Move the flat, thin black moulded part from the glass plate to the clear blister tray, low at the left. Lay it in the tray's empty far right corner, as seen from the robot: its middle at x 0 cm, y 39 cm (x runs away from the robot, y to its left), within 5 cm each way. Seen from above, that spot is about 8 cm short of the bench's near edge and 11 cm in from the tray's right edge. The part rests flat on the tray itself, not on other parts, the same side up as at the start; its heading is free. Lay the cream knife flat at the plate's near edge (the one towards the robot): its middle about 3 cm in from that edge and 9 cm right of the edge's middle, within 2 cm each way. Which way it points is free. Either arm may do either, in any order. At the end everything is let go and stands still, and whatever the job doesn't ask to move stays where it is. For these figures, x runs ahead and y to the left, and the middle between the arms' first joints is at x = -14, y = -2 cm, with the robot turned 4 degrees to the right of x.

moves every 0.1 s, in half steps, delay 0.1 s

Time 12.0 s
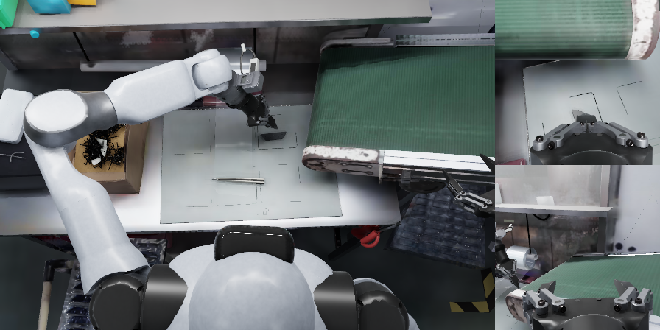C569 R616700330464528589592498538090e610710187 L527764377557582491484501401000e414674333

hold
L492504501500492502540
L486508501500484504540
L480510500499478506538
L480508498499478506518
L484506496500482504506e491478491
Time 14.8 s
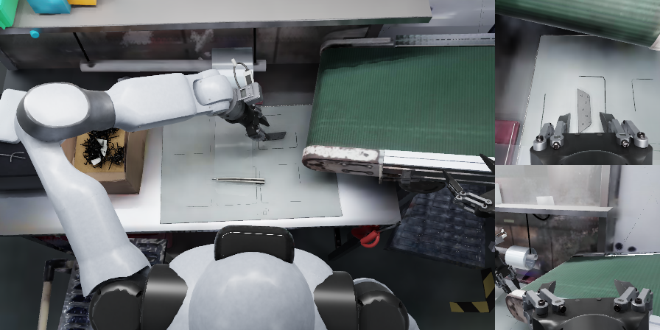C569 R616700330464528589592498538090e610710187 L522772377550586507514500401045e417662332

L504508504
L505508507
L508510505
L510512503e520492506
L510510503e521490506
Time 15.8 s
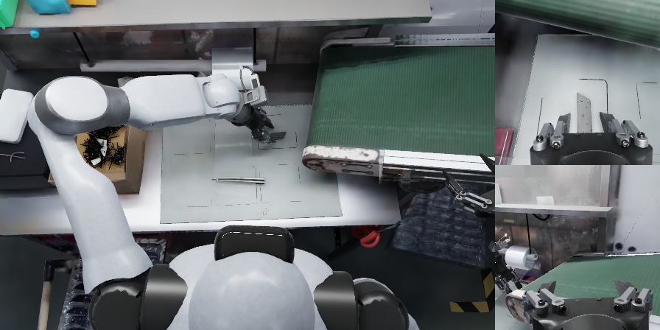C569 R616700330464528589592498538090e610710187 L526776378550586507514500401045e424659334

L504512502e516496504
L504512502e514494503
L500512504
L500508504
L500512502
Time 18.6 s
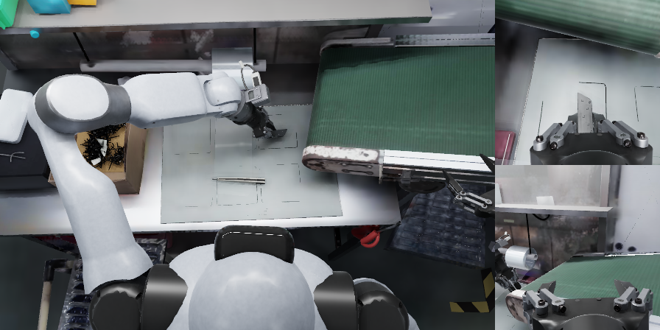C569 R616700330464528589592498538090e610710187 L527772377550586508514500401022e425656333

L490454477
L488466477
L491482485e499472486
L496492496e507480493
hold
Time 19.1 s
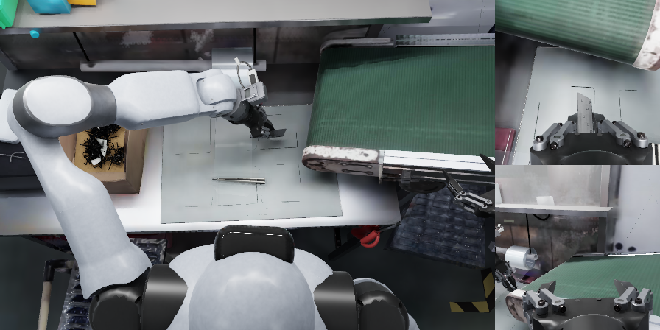C569 R616700330464528589592498538090e610710187 L525764373550586508514500401022e421649329

hold
hold
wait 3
R485500507500494500460 L480500482500502500490
R470502515500488500460 L459500464
R462502520500486502465e525462509 L444500452500504500490
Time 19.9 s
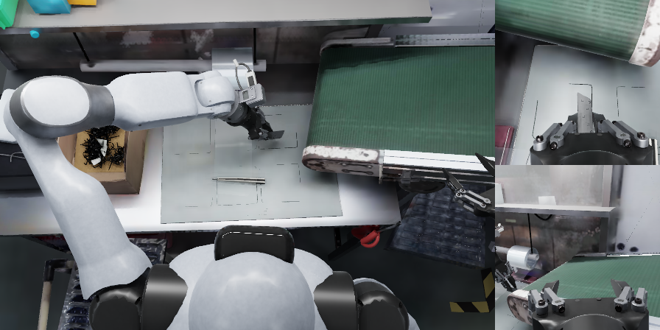C569 R614700331461528588591498541071e611709187 L522764371550586507514501401022e420648327

R462502520500486502485e527454509 L445500448
R462506518498486500495 L445500446498504500490
R475502512500490500500 L463500464
R475502512500490502500 L463500466500504500490
R466504515498486502500e526470517 L454498457
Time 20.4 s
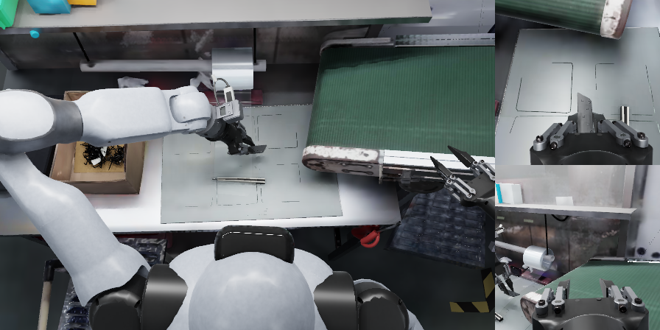C569 R606701335452527583586498551046e617703191 L510764360550586506510501401022e408646319

R458504518498484500500e530466523 L443500448498504500490
R477504512498490500500 L465500464
R475502512500490500500 L465500466
R466504515500488500500 L454498457500504500490
R456506516498486500500 L445500446
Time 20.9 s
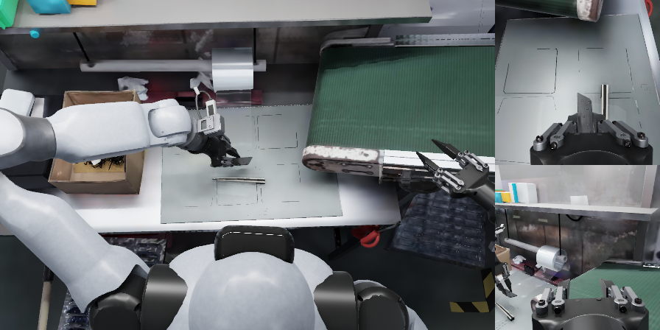C569 R598701339443528577580499559046e623698195 L499764350550586504507501400022e398646310

R471504509498490500500 L465498466
R471504509498490500500e518482518 L465500464500504498490
R463506510498488500500e522480524 L454500457
R456506514498486500500 L445500448498502500490
R471504507498490500500 L465498464
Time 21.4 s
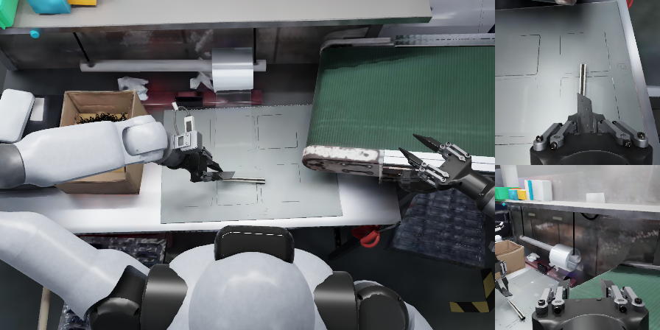C569 R589702342436529571574500567046e628695201 L488764340551586503504501400022e388647297

R471506507498490500500 L465498468500502500490
R465508509498488498500 L454500457500504500490
R457510510496486498500 L447500448498504500490
R473508507498492498500 L467498467
R471510505496492498500 L467498471e464538434
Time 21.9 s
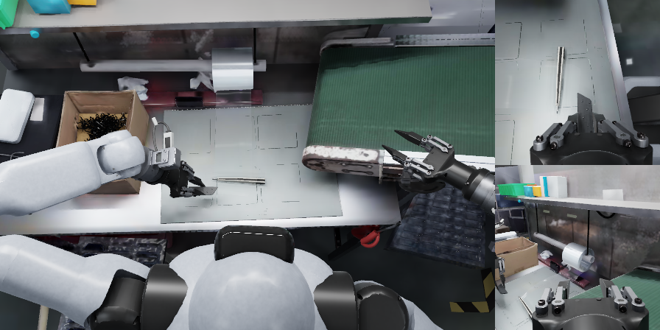C569 R581704344429531564567500574046e633694208 L477764330550586500501500400022e378652281

R463512506496488498500 L454500459502502500490e459554409
R455512508496486498500 L451500449500502498490
R472510503498490498500 L469498467
R472510503496492498500 L467500471
R463512504496490498500 L454504461
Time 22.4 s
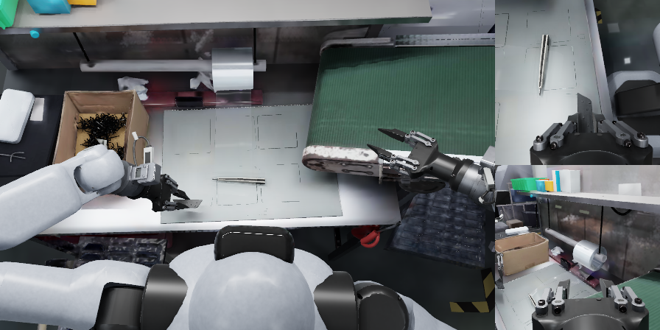C569 R573706345425534557560501580046e637692215 L467764321551586500499500400022e372657263

R455514506496486496500 L440506452
R472512503496490498500 L459506468
R472512501496492498500 L459508468
R468516503496490496500 L454506459
R458518502495488493500 L441510450
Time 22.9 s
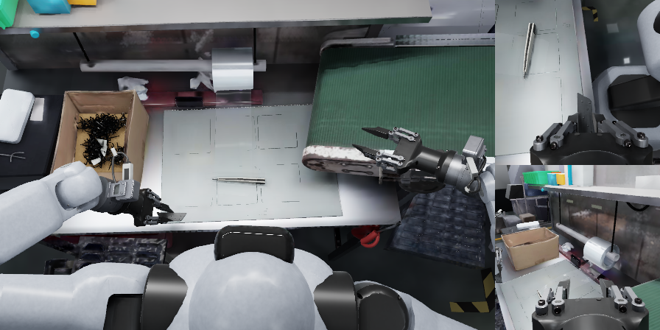C569 R565708346421538549553501585046e640691223 L456765311551586500498501400022e379642254

R472514501496492496500 L461508468
R472512501496492496500 L461508468
R466516501496490496500 L452508461500498500490
R460520500495488493500 L438512454498494500490
R474516499496492496500 L459510472
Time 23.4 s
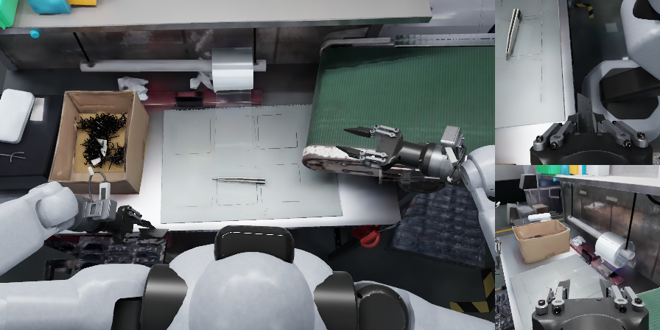C569 R556712347419543541546502589046e643689231 L445767301551586500499501400022e386632247

R472516499496492496500 L457512472500494502490
R466520499497490494500 L449514463502494502490
R460524498495488491500 L436516455500492502490
R474516499496494496500 L459512472
R474518497496494496500 L456518474498494502490
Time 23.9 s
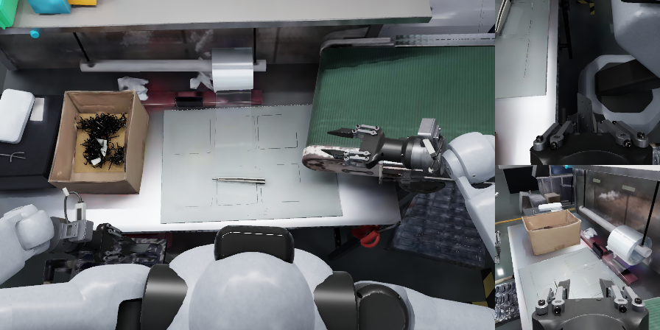C569 R548716347419548533539503592046e645688241 L434769292551586502503501400022e391627243

R468524497495490491500 L451524465500494500490
R460528494495488489500 L440528458500492502490
R476516498496494496500 L459518472498494502490
R476518498497494494500 L464528476498494502490
R470526497495492491500 L459542472500494500490
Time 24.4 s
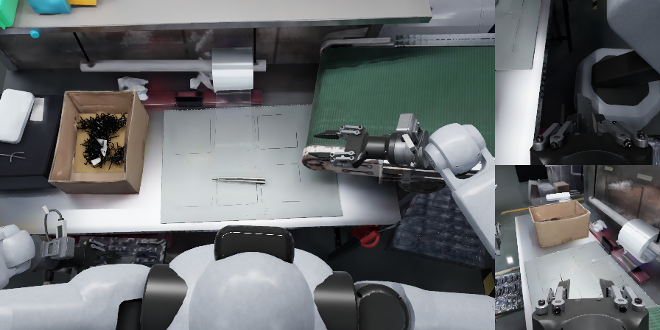C569 R542721346420553526533504594046e646686250 L424775285550586504508501400022e391627243

R464530494495490489500 L453552463500494500490
R478520496497494494500 L466534477
R478520496499494494500 L476540483498496500490
R474528495497492490500 L475558487
R467534493495490487500 L472570481498496500490
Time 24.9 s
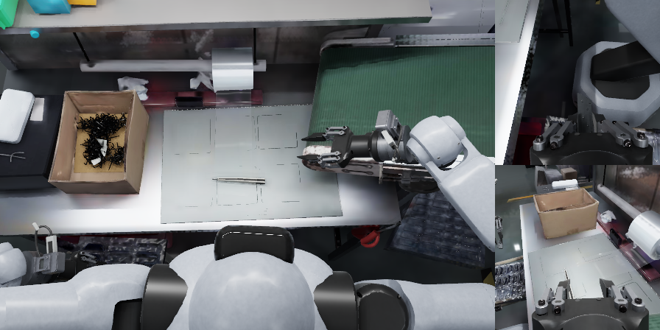C569 R535727346422560520527504596046e646685259 L416785279551586506511501401022e385634245

R478522496497494492500 L479546486
R480522496497494492500 L485548488
R478528496497494490500 L486564495500498502490e467556511
R472534495497492488500 L489576493
R482524496497494492500 L490550497
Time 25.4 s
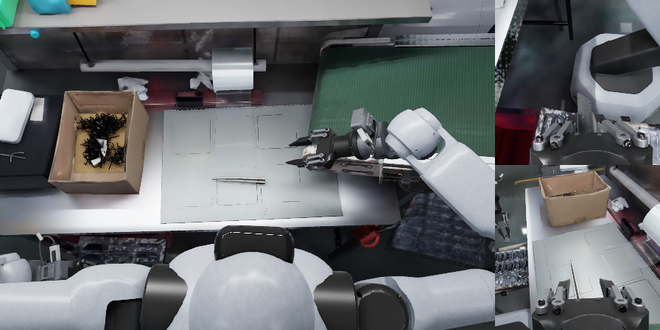C569 R529733345427567513522504598046e645684269 L413800277550586507513500401022e377646248

R482522494497494492500 L492550499
R484530498497496490500 L492564501500498502490
R478534496497494488500 L494576499
R486524497499496492500 L492550497
R486522497499496492500e489474531 L492552497500498500490
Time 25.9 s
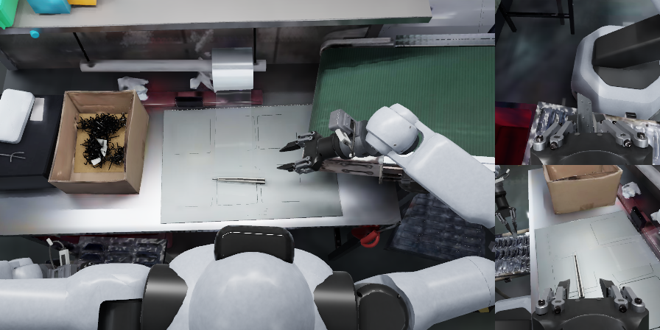C569 R524740344432573508517505598046e642683279 L412814277550586508514501401022e371660252

R484530496497494488500e484466541 L492566499
R482534496499492486500 L494578495
R490522501499496490500 L490550495
R492522499499498490500 L490552495
R490528499499496488500e478464536 L492566497498498502490
